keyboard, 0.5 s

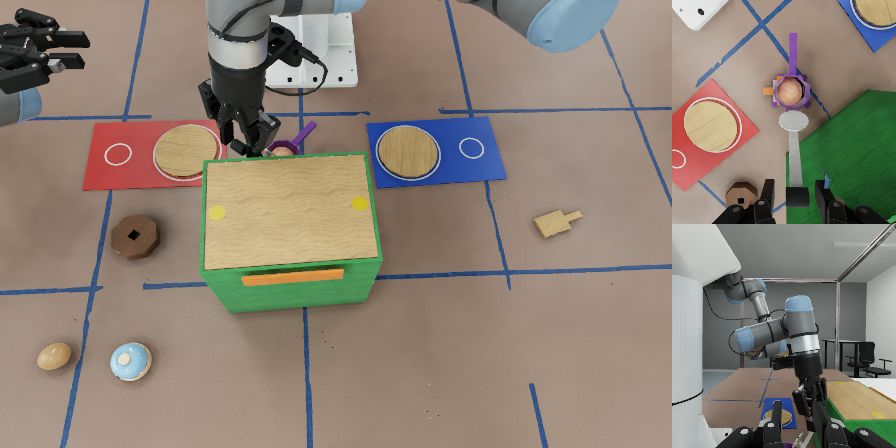R -343 468 473, 100 0 5, 5 -1 -100, 36. L -131 606 415, -12 98 -17, 81 0 -59, 48. Camera 810, 4 91 41, 100 -4 0

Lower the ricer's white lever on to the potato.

L> x48
